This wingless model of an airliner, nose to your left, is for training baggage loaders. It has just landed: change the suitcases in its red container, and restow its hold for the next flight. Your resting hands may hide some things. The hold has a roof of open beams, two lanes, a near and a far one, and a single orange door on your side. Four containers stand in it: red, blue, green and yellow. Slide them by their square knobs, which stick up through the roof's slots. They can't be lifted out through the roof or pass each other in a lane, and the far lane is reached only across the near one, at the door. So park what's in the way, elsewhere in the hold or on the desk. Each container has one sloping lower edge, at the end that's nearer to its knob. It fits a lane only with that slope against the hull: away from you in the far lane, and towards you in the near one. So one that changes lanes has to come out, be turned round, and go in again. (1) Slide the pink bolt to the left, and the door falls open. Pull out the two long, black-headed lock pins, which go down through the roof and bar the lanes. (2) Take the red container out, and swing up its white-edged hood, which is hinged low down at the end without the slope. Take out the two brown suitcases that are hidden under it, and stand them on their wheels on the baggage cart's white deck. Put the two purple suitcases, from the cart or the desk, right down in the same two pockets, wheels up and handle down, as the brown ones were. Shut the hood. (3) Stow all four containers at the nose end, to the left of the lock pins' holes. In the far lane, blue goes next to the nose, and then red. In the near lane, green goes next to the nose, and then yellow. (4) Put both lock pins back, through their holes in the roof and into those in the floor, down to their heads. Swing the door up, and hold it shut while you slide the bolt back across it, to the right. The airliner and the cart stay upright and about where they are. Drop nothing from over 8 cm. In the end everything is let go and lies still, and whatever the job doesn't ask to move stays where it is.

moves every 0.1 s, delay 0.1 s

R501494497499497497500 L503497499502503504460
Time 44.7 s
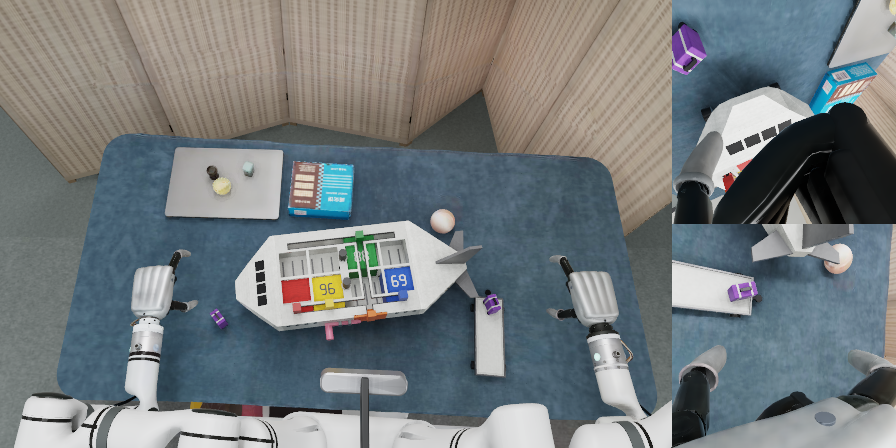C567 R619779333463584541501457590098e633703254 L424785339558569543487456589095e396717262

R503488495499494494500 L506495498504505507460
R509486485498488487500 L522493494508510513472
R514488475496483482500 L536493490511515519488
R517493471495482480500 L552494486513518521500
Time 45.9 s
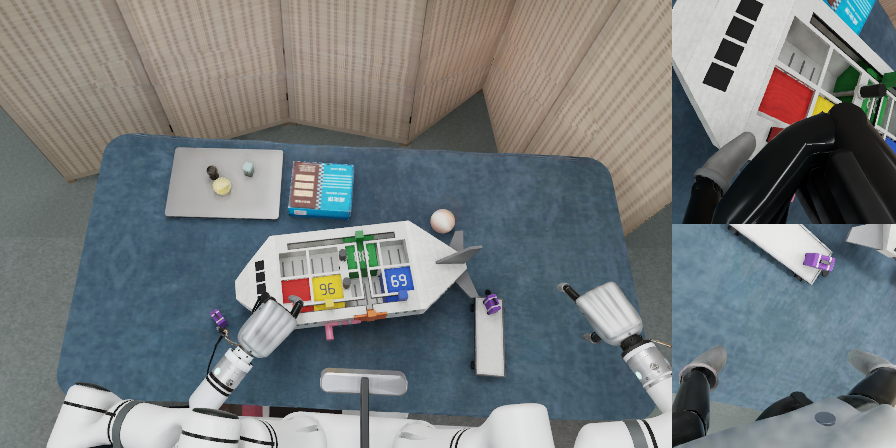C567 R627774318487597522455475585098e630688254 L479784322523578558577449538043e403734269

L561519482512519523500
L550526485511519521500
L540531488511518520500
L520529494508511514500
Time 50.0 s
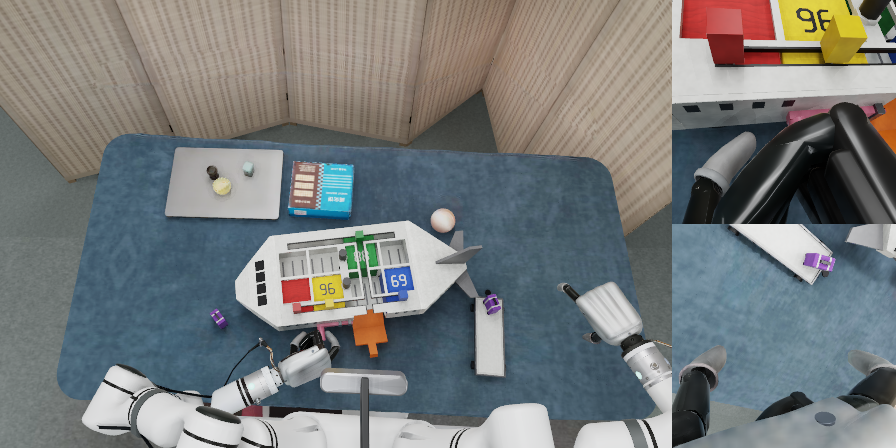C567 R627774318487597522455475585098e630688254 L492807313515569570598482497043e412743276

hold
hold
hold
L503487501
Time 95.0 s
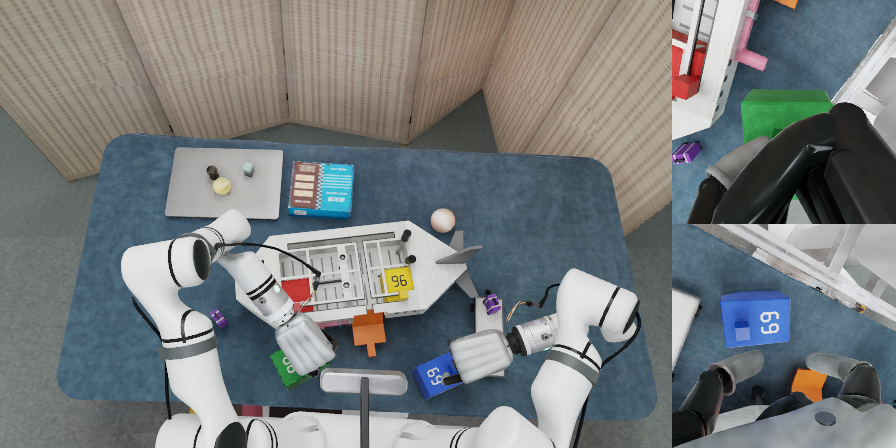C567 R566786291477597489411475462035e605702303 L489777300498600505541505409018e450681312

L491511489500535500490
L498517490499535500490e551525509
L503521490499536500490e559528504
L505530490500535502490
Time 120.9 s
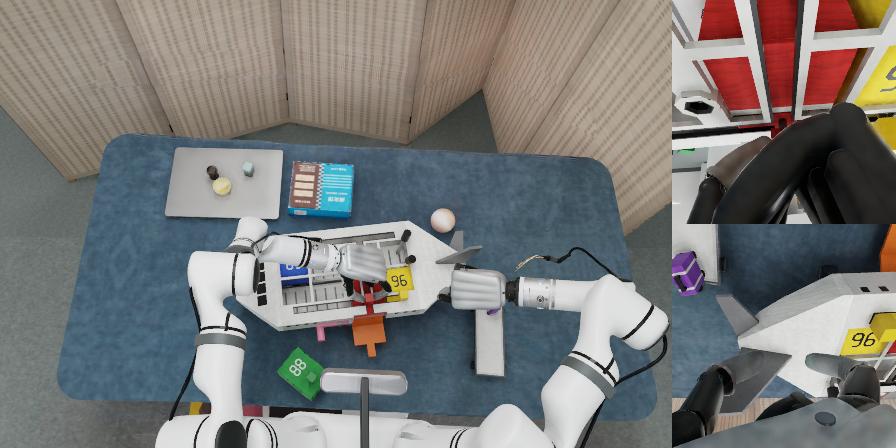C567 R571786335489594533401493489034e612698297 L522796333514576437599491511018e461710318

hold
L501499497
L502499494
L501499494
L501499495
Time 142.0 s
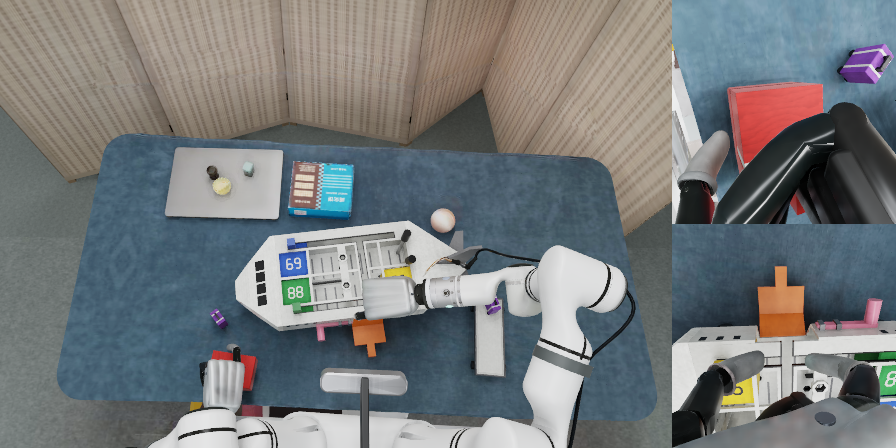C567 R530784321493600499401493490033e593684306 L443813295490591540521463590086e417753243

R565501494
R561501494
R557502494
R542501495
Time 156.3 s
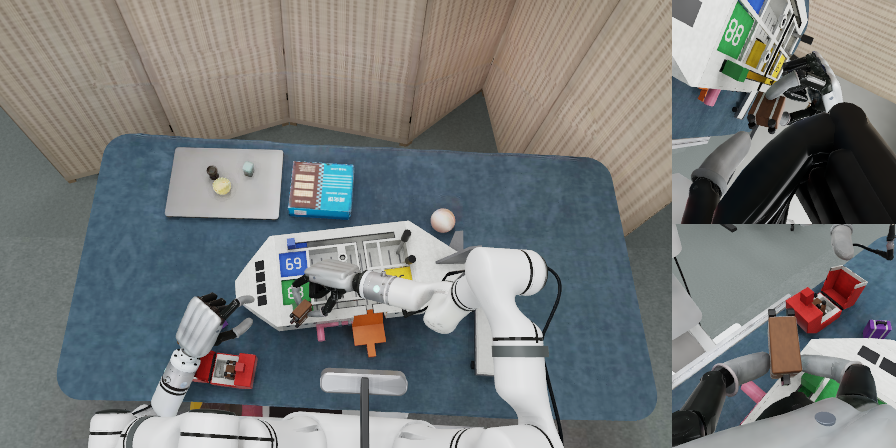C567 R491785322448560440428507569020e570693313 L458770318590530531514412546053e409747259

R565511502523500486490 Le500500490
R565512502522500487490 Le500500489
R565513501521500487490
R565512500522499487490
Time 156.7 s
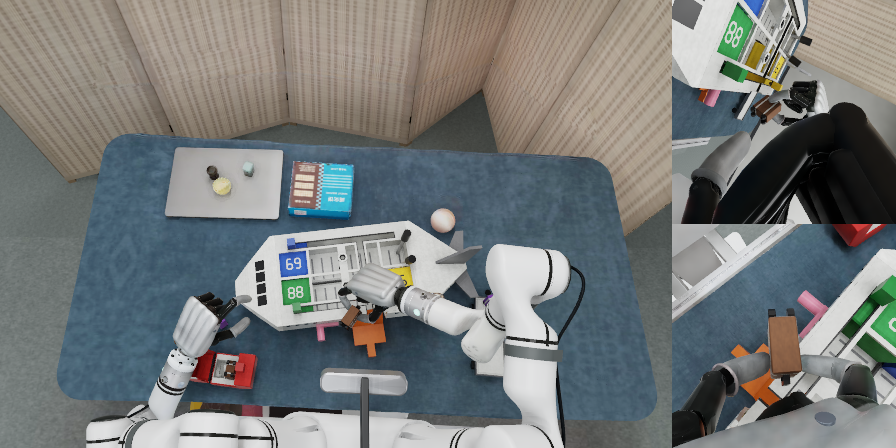C567 R514790322464585461426500568020e576689312 L458770318590530531514412545053e409747256

R564513500521499487490
R564515498520499488490
R564515497521499488490e545536490 Le500500490
R564516497521499487490e547538484 Le501500490
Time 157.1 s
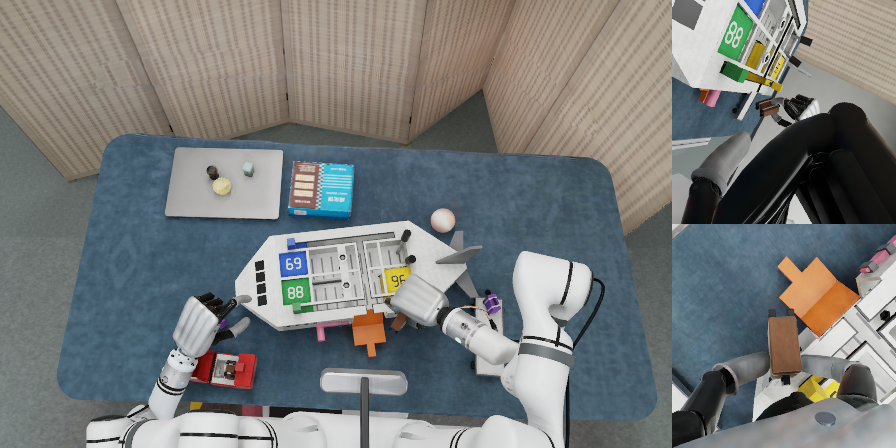C567 R542795322485599492423494564020e588698311 L458770318590530531514412545053e409747256

R564516497521500488490
R564517497521499488490
R564518496522498486490
R563519496524498486490
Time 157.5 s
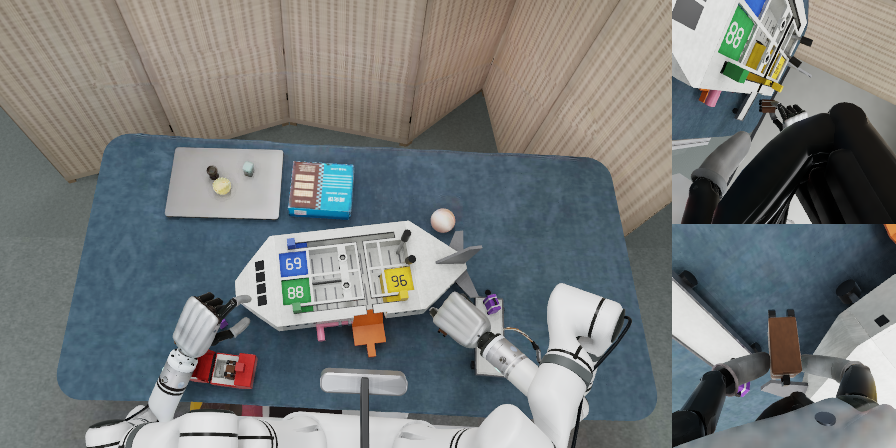C567 R569801321506597524420490559020e606715302 L457770318590530532514412546053e409747255

R557521495524498486490
R553522495525498485490
R532519496519498489490e514534454 Le501500492
R514516497512499493490e507524465 Le501500491
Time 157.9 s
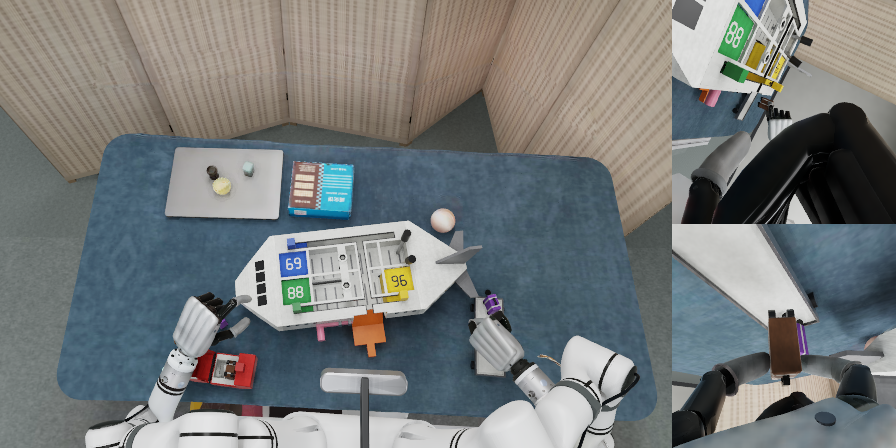C567 R595810320528575560415491551020e616735282 L458770318590530531514412546053e409747254

R504514499506500497490
R501515499
R500514500
R500513500
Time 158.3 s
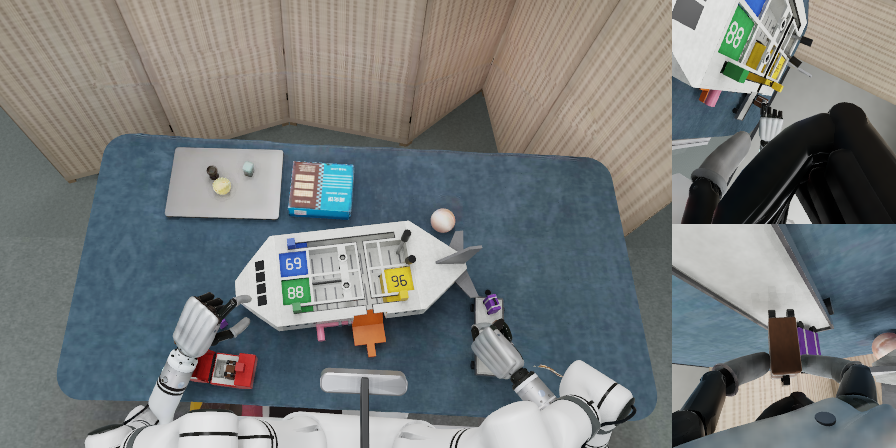C567 R598816319531569565414491550020e616742273 L458770318590530531514412546053e410747253

R500507499500500500529
R500502499500500500529
R500500500500500500518
R500501500500500500506
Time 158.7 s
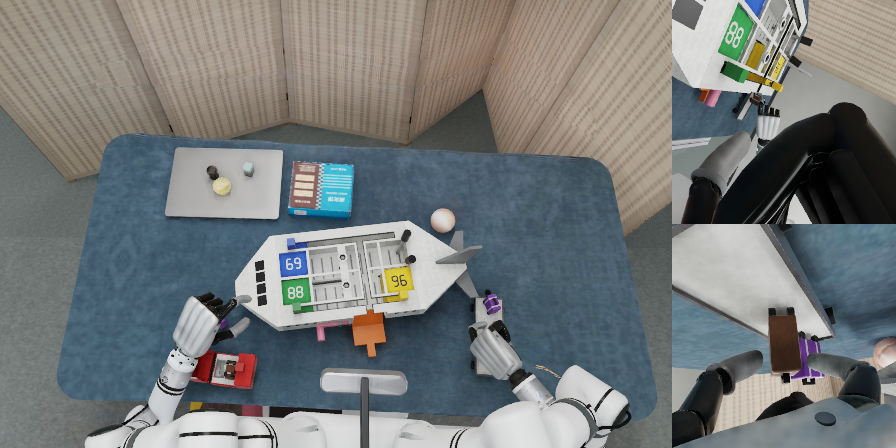C567 R598818319531569565414491550037e615744272 L458770318590530531514412546053e410747252

hold
hold
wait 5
R500482500 L499499499497498503500
R500464500 L499499498493496505500
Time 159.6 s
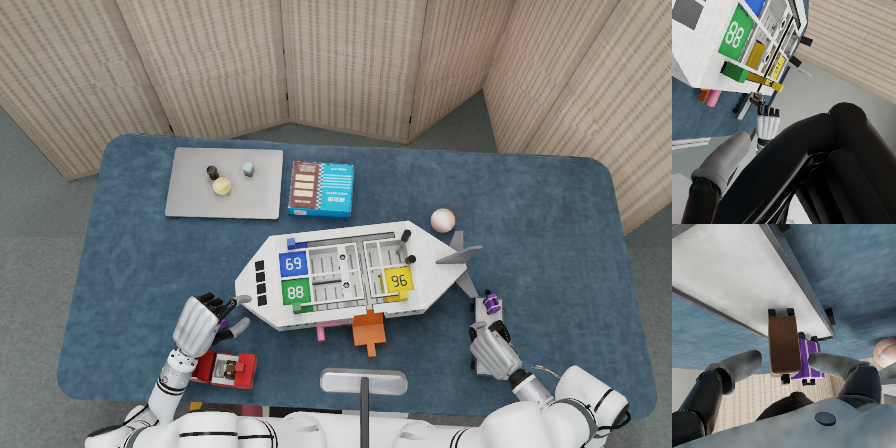C567 R597818319531569565414491550038e616743272 L458770318589531532514412546053e409746251

R504468502494505509500 L494501490487493510500
R506482501488510517500 L490503485483490513500
R510490502486511519500e513476500 L486508479479488515500
R512493503486512521500e513477498 L484514476477486517500
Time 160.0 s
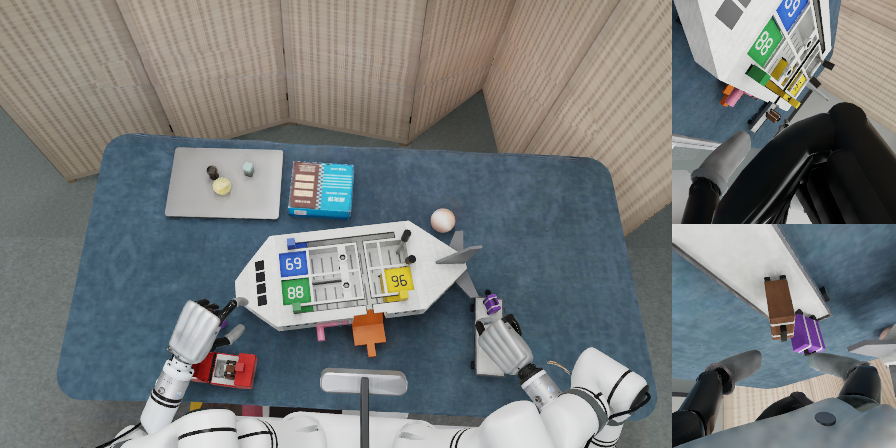C567 R598808318523581553422483560038e620733278 L455770314579551535520425563053e402730241

R513496502485513520500 L482522474476485517500
R512497502485513520500 L483527474476486517500
R512497504487511518500 L484539475476486516500
R511498503488510516500 L485547476477486515500
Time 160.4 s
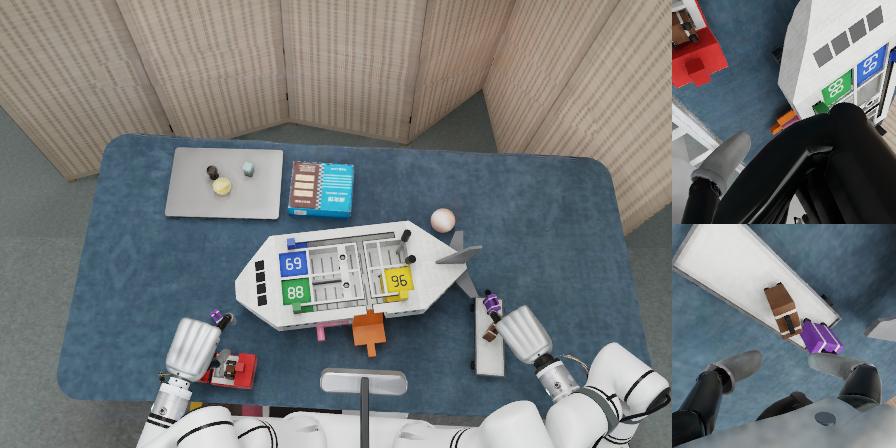C567 R602808318500595531442475578038e623725277 L448779305553580529522454586053e401712228

R507498502492507511500 L489555481481488511500
R504498502495504506500 L494557487485490508500
R501499502498502503500 L497553493490493506500
R501499502 L500548496493495503500
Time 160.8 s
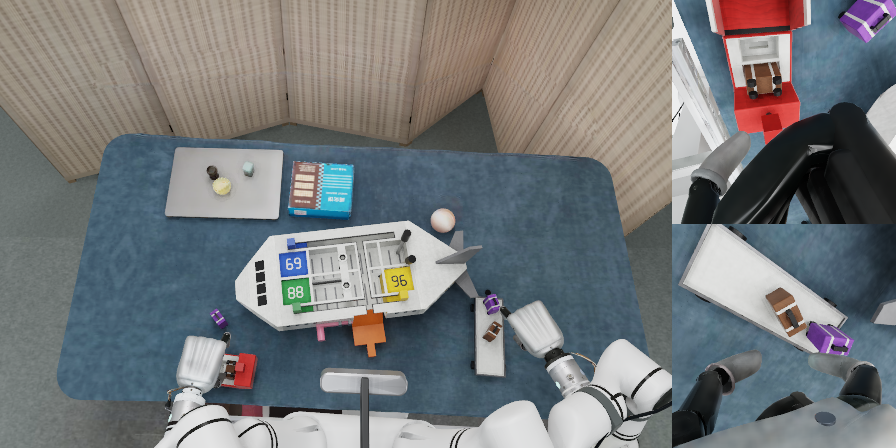C567 R604807318488597521454475585038e624722278 L443801298532594514514481597053e406717221

L500536499496497502500
L501524500
L500511501
L500503501
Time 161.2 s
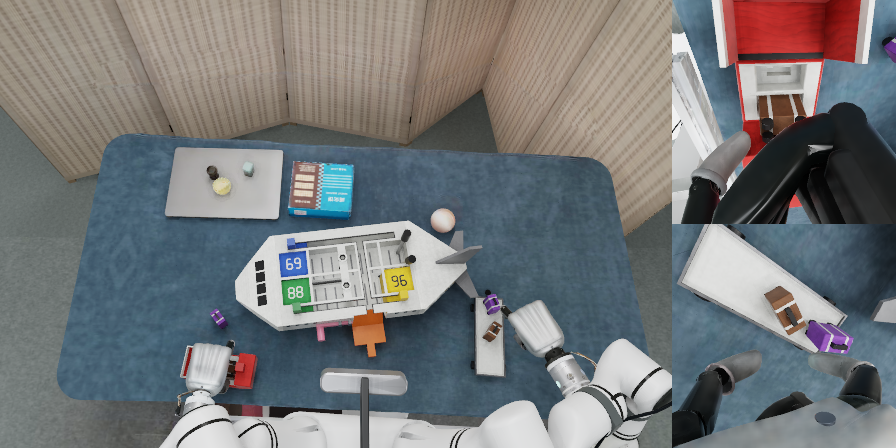C567 R605807318487597521454475585039e624722278 L443815298530595510510486598053e410728220

hold
hold
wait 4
L501506500
L501512500
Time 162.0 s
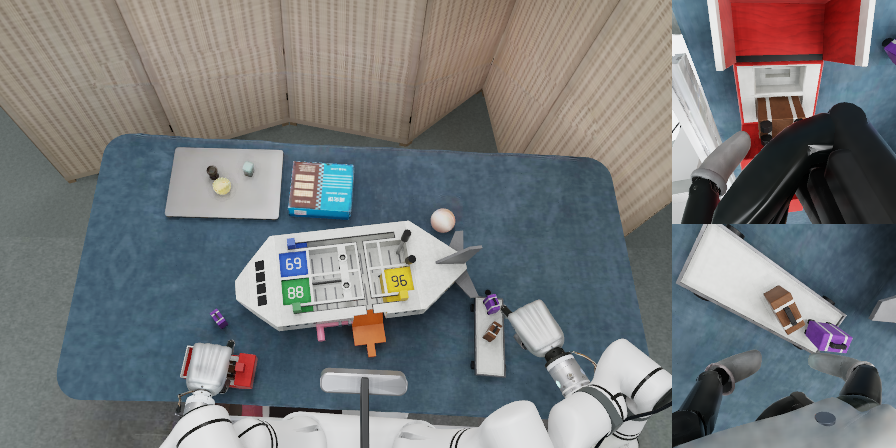C567 R605807318488597522454475585039e624722278 L443816298529595511510486598053e410729220

L501515500
L501514501
L501508501500500501460
L501502501500500501460
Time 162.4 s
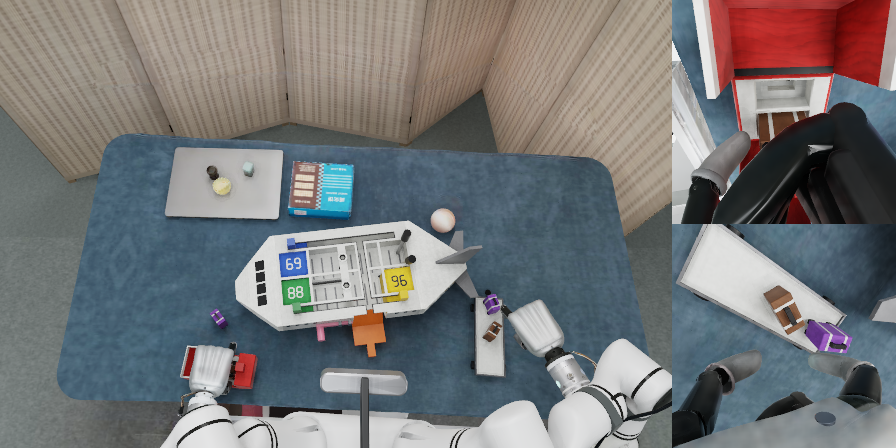C567 R605807318488597522454475585039e624722278 L443821298529595511511486598045e411733221

L500500500500500500468
L499500499500499500468
L499500500500500500468
R499491500498499501500 L499492500
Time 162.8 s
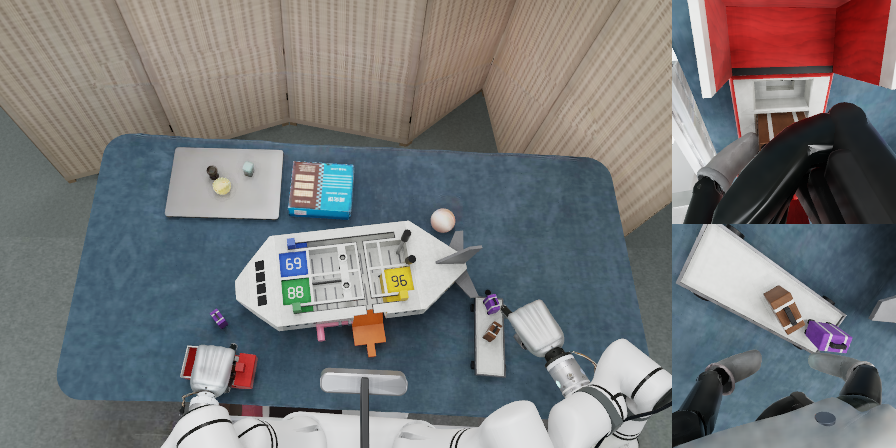C567 R605807318488597522454475585039e624720278 L444821298529595511510486598037e411733221

R497482500496498502500 L499483500
R486470503492494503500 L499467499
R474463505488492504500 L498455499
R461462509486490504517 L501446501504504502490
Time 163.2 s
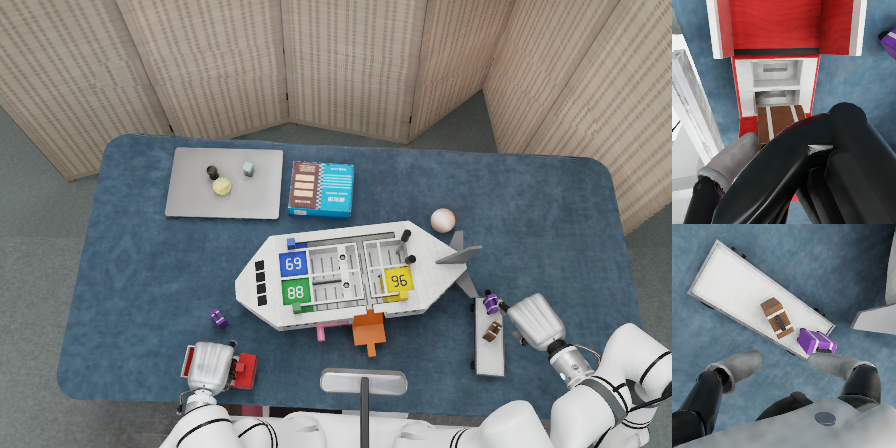C567 R600799319481598512451480585039e622710284 L444811298529595511511485598037e409726220

R452468508484489505517 L504443502507510504490
R446474509485489505510 L514447506512517508490
R445479509485490504505 L523453510516523510490
R443482509485490505500 L532463513518525509490
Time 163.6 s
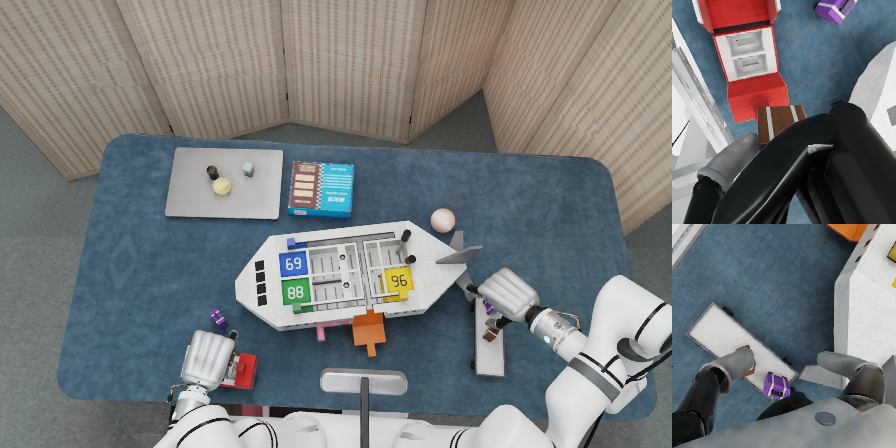C567 R579786323472595486440494580052e610688295 L448789300525595519530473592037e404711221

R443484509486489504500e464471510 L533471516519525510490
R442488508486489504500e465479509 L536479516518525510490
R440489510487489505500 L537481518519525510490
R440493508486488505500 L537486518519525509490
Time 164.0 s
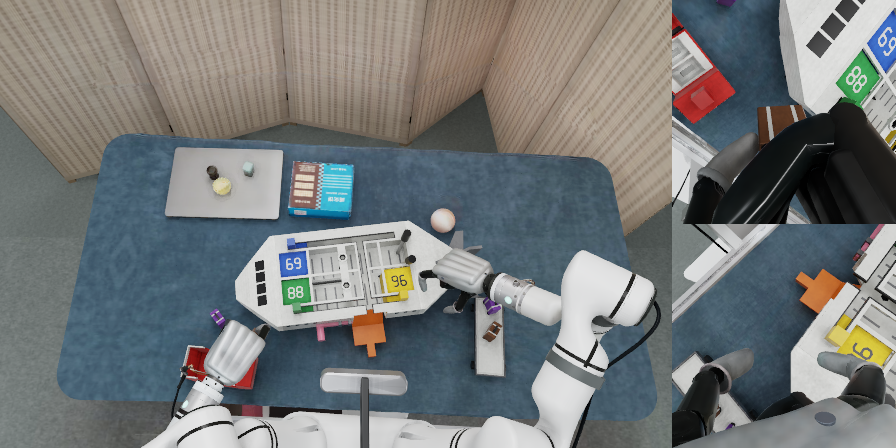C567 R554780327466586461430504572053e595677301 L463778306523590536564458565037e400712231

R439494507486488505500 L537489518519524509490
R439496506486488505500 L538492518519524510490
R439497505486488505500 L537494518519525510490e493514550
R439499503485488505500 L536498517519525510490e496512556
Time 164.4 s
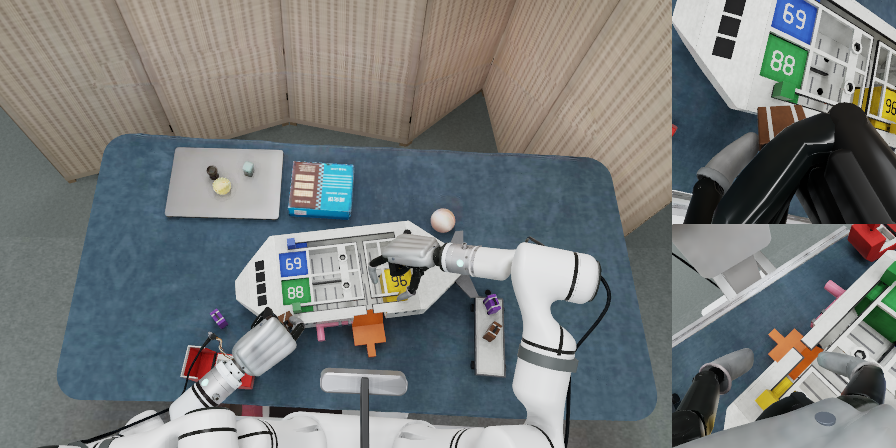C567 R529777332465571438420512559053e579681308 L478774312527582551586456525037e397719246

R438500502485487506500 L535499517519525509490
R444504497484486507500 L530502514517524509490
R449507493483486507500 L525504512516522508490
R471511486489490504500 L516505507512516506490
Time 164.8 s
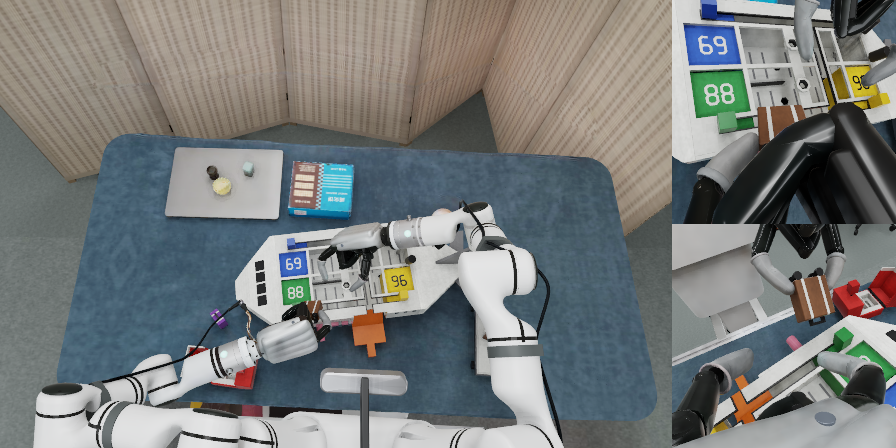C567 R504775334470549418410515542053e566697314 L491775318537571560593466483037e398723267

R489512481496494502500 L508504503508511503490
R498506490 L503502500504505501490
R499501498
hold
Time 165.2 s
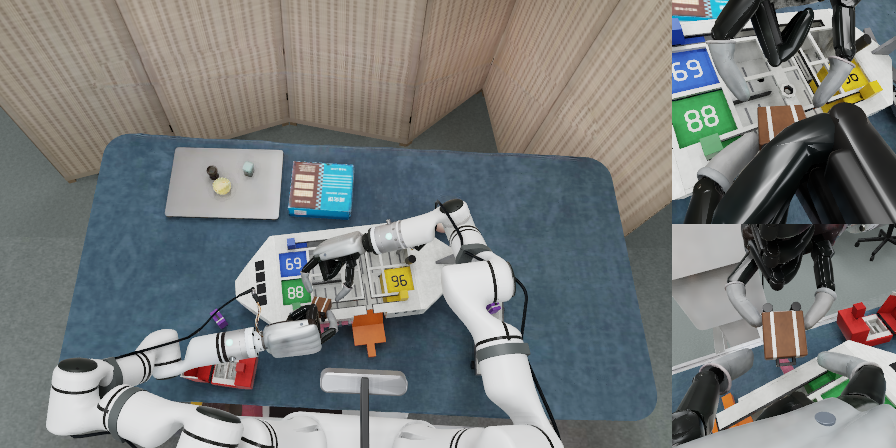C567 R499779330475542413407514534053e563709314 L494777319542567562591472469037e401724276

hold
hold
hold
R499502494
R498504489
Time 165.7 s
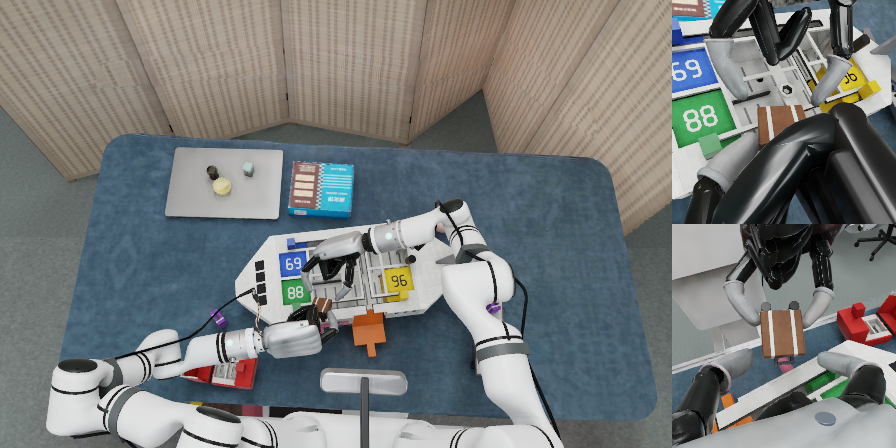C567 R499779329475542413407514534053e563708314 L494777319542567562591472468037e401724276

R497503488501500499500
R496503489
R497501494500500500460
R499499500500500500460
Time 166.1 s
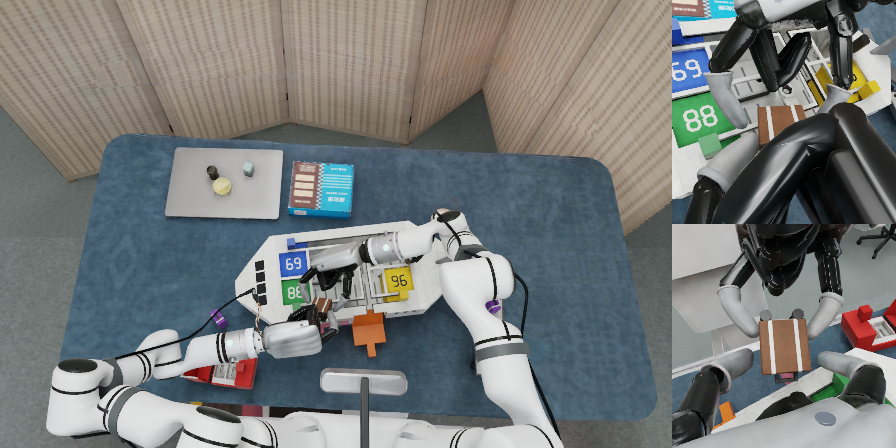C567 R498781324475543413407515534045e561705314 L494777319542567562591472468037e401724275

R500499501501500500467
R500499501500500500467
R500499501500500500467
hold
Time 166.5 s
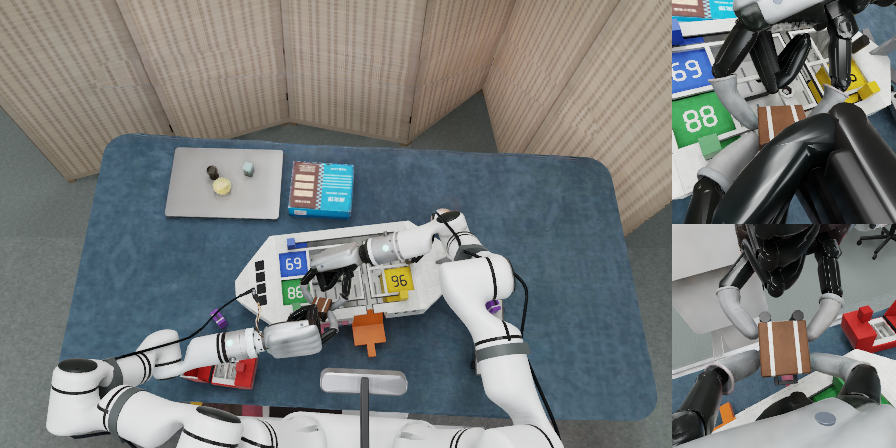C567 R498781324475543413407515534037e561705314 L494777319542567562591472468037e401724275

hold
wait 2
L500500500500500500527
L500500500500500500527
L500500500500500500517
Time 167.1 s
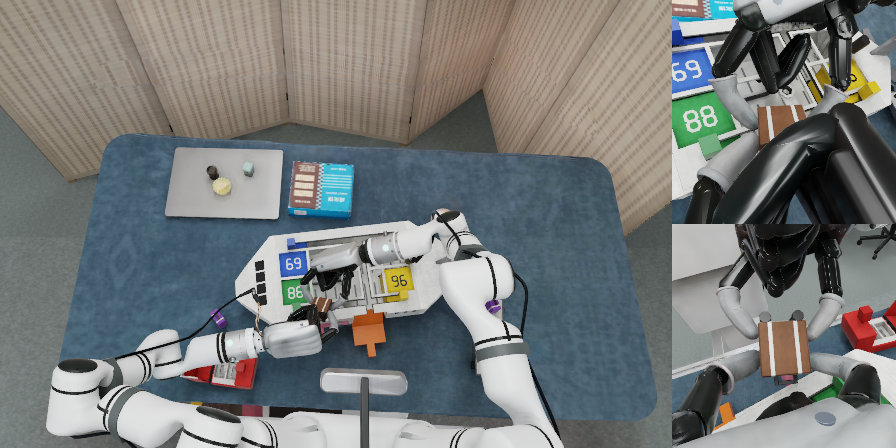C567 R497781324475543413407515534037e561705314 L494777319542567562591472468044e401724275

L500500501500500500505
hold
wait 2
L497494495
L494489490
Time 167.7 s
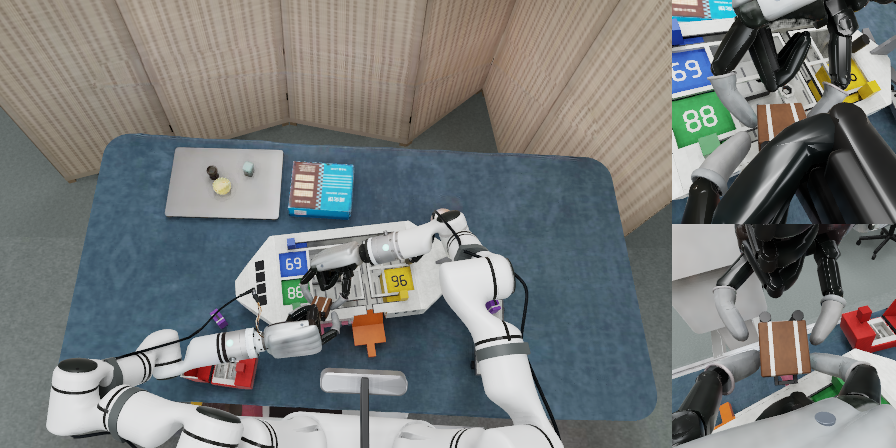C567 R497781324475543413407515534037e561705314 L494776318542567562591472468052e401724275

L491487488
L491488488
L487488492
L483488497e497479501
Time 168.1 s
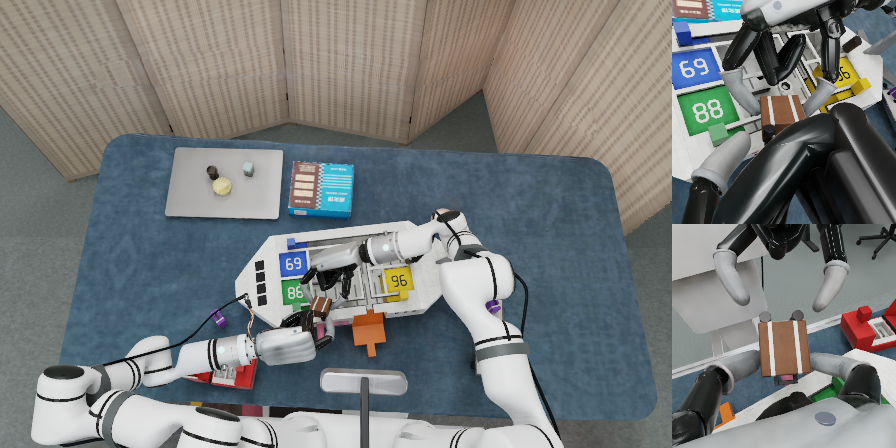C567 R498781324475543413407515534037e561704314 L491771314542567562591472468052e398718272

R502501500505500498490 L481488499e498479503
R505502499509500497490 L481488500
R518503498517501495490 L489493500
R532506496524502492490 L496498500
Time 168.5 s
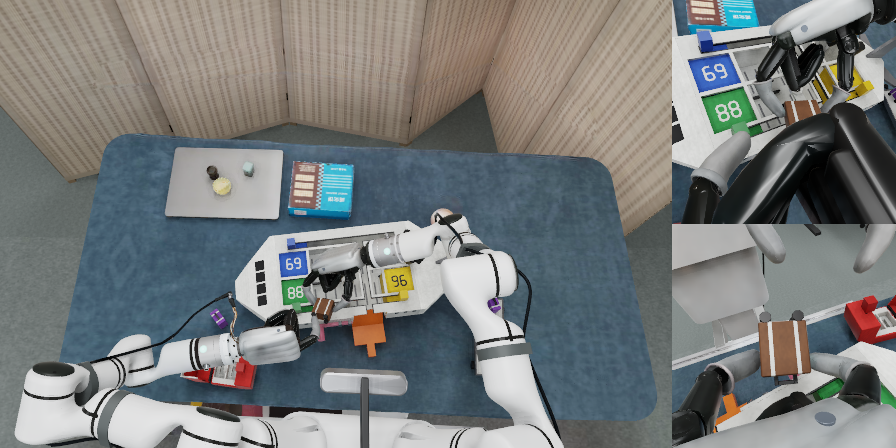C567 R500782323478553418407514534037e562698313 L484767314542566562591472468052e397711272

R545508493527503490490
R552510491528503491490
R557512490526504491490
R558513490525505491490
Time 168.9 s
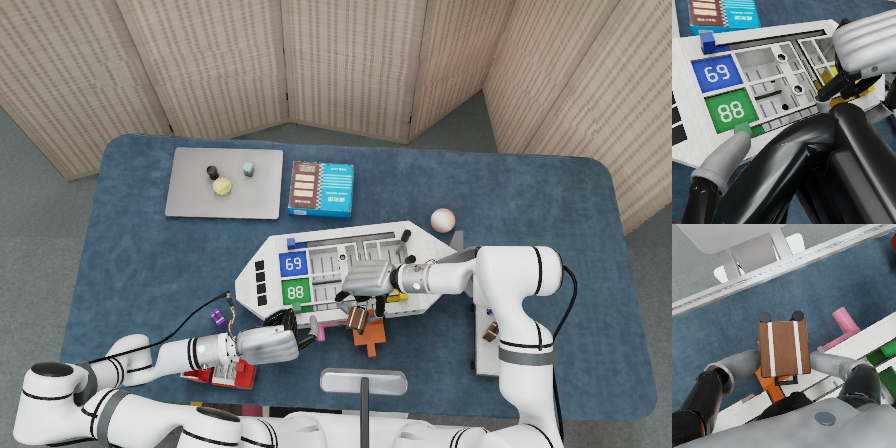C567 R520788320490586449409512539037e572681309 L484766314542567562591472468053e397711272

R559514489525505491490
R559515489524505492490e548526501
R559516488524505493490e556544499
R560518487524505493490
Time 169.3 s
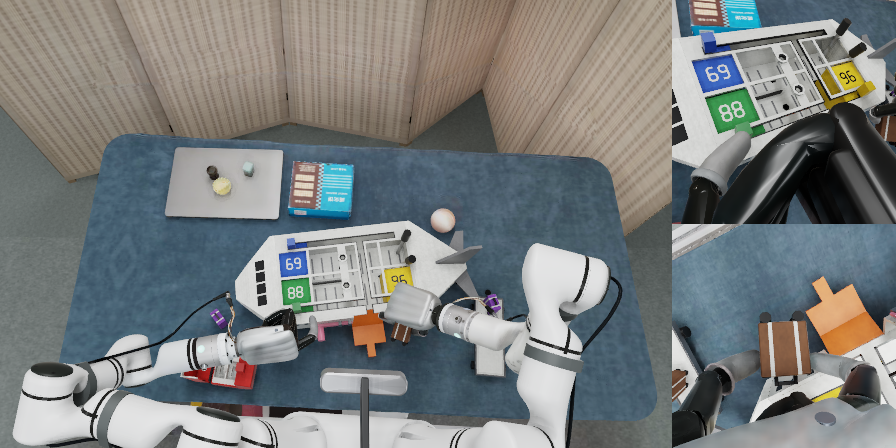C567 R545794315504599489411508544037e589687307 L483766314542567562591472468053e397711272

R558519484523504493490 Le501497505
R558520484525503493490 Le501497505
R558521484526502493490
R557521483527502493490
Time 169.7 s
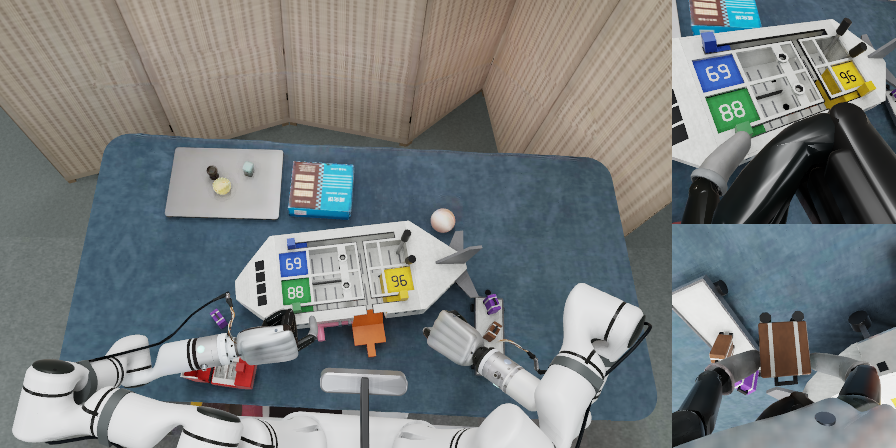C567 R570801311518594528413502549037e611712296 L483766314542567562591472468053e398710273

R553522485528502492490
R551523486529502492490
R535520490526501493490
R521516493522501494490
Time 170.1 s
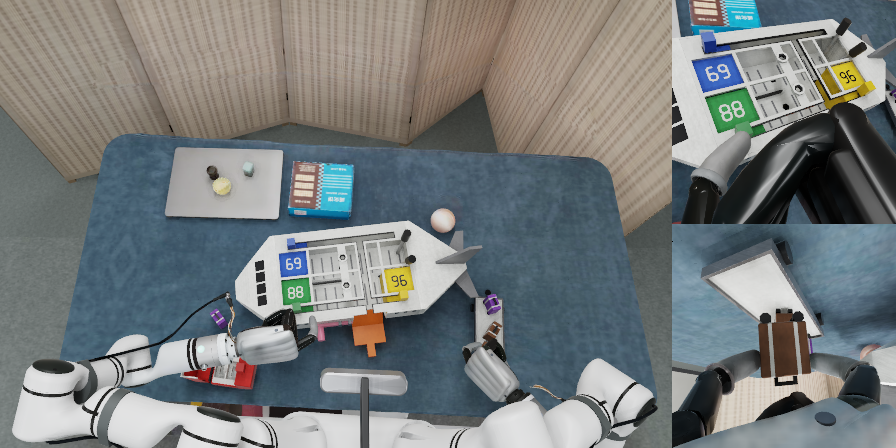C567 R592810305531571563413495549037e621736271 L483766314542567562591472468053e398710273

R508514497512501497490e491526461
R502514498504501499490e494513477
R500513500
R499513500
